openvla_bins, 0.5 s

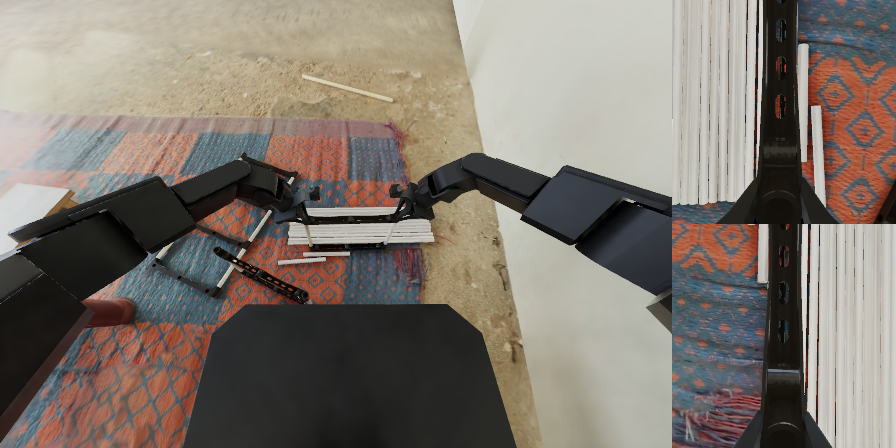R 189 -25 638, -45 44 78, -2 -88 48, 18. L -95 -17 636, 43 43 79, 3 87 -48, 18. Base. Camera 771, 0 -49 -87

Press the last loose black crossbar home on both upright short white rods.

129 121 119 129 129 130 0 128 120 123 129 129 130 0 128 128 128
